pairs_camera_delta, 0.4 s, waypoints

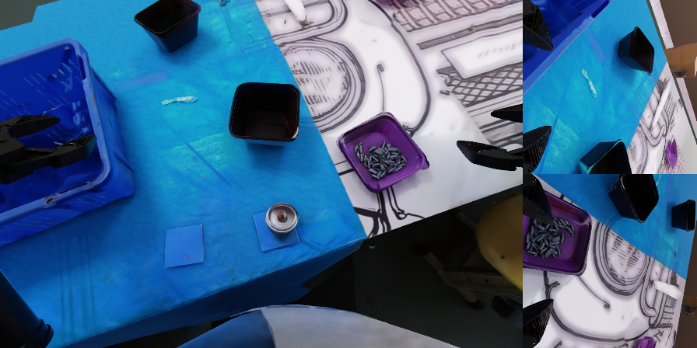R 414 -93 472, -39 -36 85, 79 -61 10, 92. L -372 -97 491, 36 -49 79, 90 40 -16, 92. Camera 649, -6 -33 -94

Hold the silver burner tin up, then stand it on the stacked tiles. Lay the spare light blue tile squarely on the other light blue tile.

R: position x=-159 y=+41 z=+54 rotation rx=-4.1 ry=-4.1 rz=-23.5
